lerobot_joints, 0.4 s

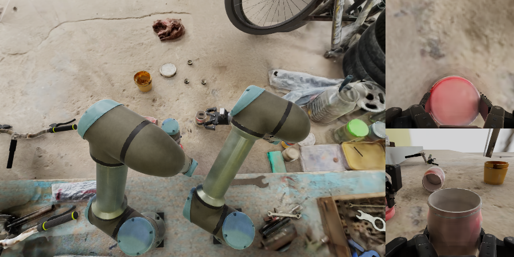R joints 58 -38 108 -114 -30 41, 569 -96 55, 17 93 -34, 98 -18 0, 59. L joints 56 -58 136 -168 -91 67, 406 59 30, 0 0 -100, 98 -18 0, 69. Camera 73 -5 1132, 38 -4 -93, -5 -100 2
{"right_j1.pos": 58.2, "right_j2.pos": -38.4, "right_j3.pos": 108.1, "right_j4.pos": -114.2, "right_j5.pos": -29.7, "right_j6.pos": 41.2, "right_grip.pos": 67, "left_j1.pos": 56.1, "left_j2.pos": -58.0, "left_j3.pos": 136.2, "left_j4.pos": -168.2, "left_j5.pos": -90.5, "left_j6.pos": 66.9, "left_grip.pos": 78}

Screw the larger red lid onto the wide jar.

{"right_j1.pos": 58.3, "right_j2.pos": -39.2, "right_j3.pos": 108.2, "right_j4.pos": -113.4, "right_j5.pos": -29.7, "right_j6.pos": 41.2, "right_grip.pos": 49, "left_j1.pos": 56.2, "left_j2.pos": -60.3, "left_j3.pos": 136.3, "left_j4.pos": -166.2, "left_j5.pos": -90.5, "left_j6.pos": 66.9, "left_grip.pos": 60}
